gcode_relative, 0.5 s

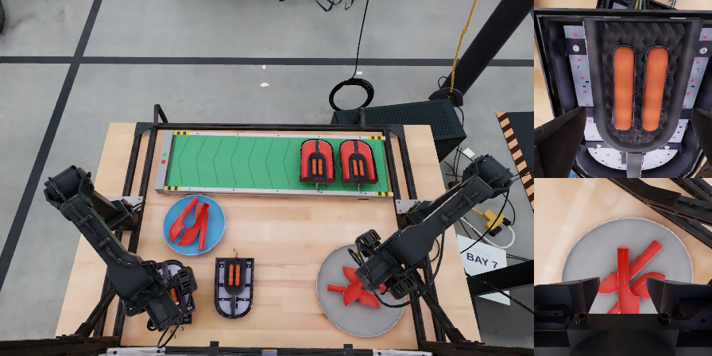R -154 -307 105, -5 -9 -99, -86 -49 9, 60. L -227 273 105, -5 -1 -100, -38 93 1, 70. Camera -299 3 1034, 41 1 -91, 1 -100 0

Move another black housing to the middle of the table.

T2 G91 G1 X0.0 Y0.2 Z-7.4 A0.0 B0.0 C0.0 S67.2
